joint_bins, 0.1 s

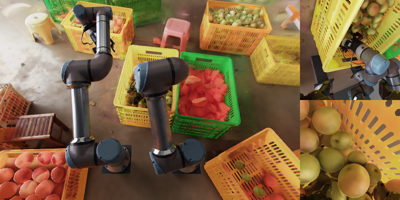R joints 105 -49 106 -128 -86 -24, 436 78 167, -34 -1 -94, -60 78 20, 81. L joints 97 -25 15 -24 -118 -167, 627 286 498, -67 -55 -49, 36 -82 44, 87. Camera -187 24 1305, 51 -1 -86, 0 -100 2

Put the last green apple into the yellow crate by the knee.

128 130 129 125 128 128 235 128 128 128 128 128 128 255
